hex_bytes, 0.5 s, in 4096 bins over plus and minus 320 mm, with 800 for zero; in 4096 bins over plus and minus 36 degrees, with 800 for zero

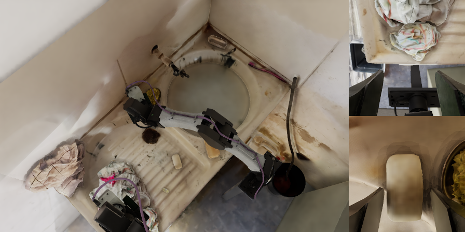R -160 1195 500, -37 68 63, 85 -2 53, 59. L -148 999 16, -30 92 27, 69 1 73, 66. Camera 1214, 0 93 37, 100 0 0

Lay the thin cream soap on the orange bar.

7E37FE81B7FA7FA7F95508008008008008008003E1
